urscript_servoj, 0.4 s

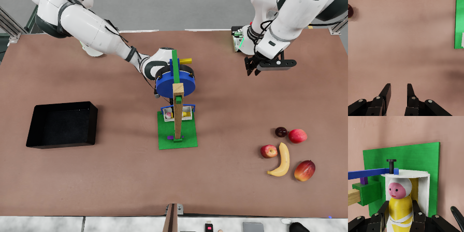R joints 16 49 41 -102 -98 133 -156, 492 15 57, 60 8 -79, -79 -6 -61, 40. L joints -22 -23 -2 -137 -1 114 -23, 395 362 316, -1 0 -100, 1 -100 0, 29. Camera 819 26 939, -33 -2 -94, 0 100 -2
servoj([0.2835, 0.8478, 0.7216, -1.7779, -1.7093, 2.3194, -2.7204]) # right
rq_move(141) # right
servoj([-0.3773, -0.3977, -0.0339, -2.3903, -0.0129, 1.9923, -0.4063]) # left
rq_move(172) # left

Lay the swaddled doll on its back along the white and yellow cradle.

servoj([0.2808, 0.8437, 0.7235, -1.7798, -1.7047, 2.3149, -2.7354]) # right
rq_move(255) # right
rq_move(174) # left
